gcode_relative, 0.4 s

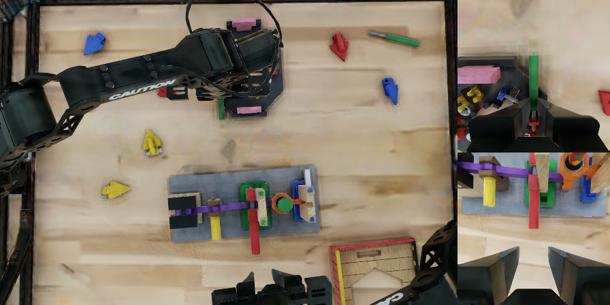R -170 -39 121, 31 14 -94, 11 -99 -11, 33. L 171 39 27, 2 -1 -100, -3 100 -2, 9. Camera 3 -4 870, 5 3 -100, 0 -100 -3

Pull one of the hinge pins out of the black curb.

T1 G91 G1 X0.0 Y0.0 Z0.0 A0.0 B0.0 C0.0 S33.4
T2 G91 G1 X-5.8 Y-0.1 Z-0.7 A0.0 B0.0 C0.0 S0.0
